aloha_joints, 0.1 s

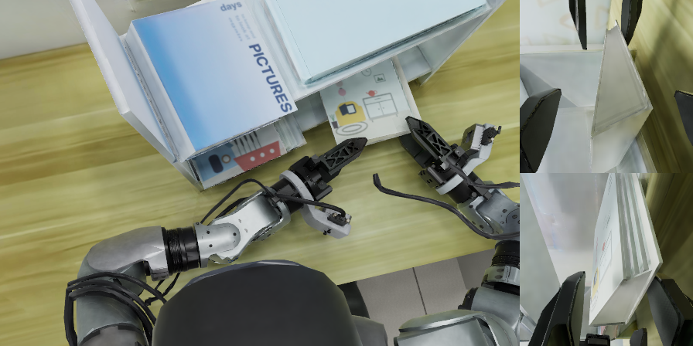R joints -8 -35 -28 31 85 64 49, 261 -249 81, 86 51 1, 1 1 -100, 41. L joints -59 23 -86 -5 39 23 3, 239 -156 86, 41 -90 -18, -7 17 -98, 82. Camera 119 0 712, 18 -4 -98, -19 -98 0
[-1.029, 0.406, -1.508, -0.084, 0.683, 0.400, 0.057, 1.00, -0.145, -0.606, -0.485, 0.543, 1.491, 1.113, 0.863, 0.50]

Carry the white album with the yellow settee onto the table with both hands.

[-1.041, 0.393, -1.486, -0.050, 0.653, 0.373, 0.061, 1.00, -0.183, -0.656, -0.439, 0.614, 1.437, 1.124, 0.935, 0.51]
